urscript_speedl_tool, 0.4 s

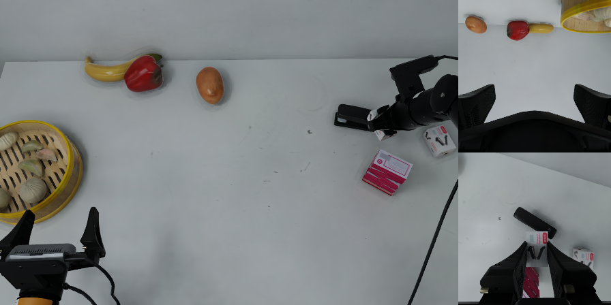R 292 733 414, -16 92 36, 94 3 34, 31. L -293 634 188, -2 20 98, -100 3 -2, 100. Camera 830, -3 90 43, 100 3 0

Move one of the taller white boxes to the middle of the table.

speedl(in_tool([0.028, -0.107, 0.027, -0.04, -0.01, 0.09]), a=5) # right
rq_move(181) # right
speedl(in_tool([0.000, 0.000, 0.000, 0.00, 0.00, 0.00]), a=5) # left
rq_move(0) # left
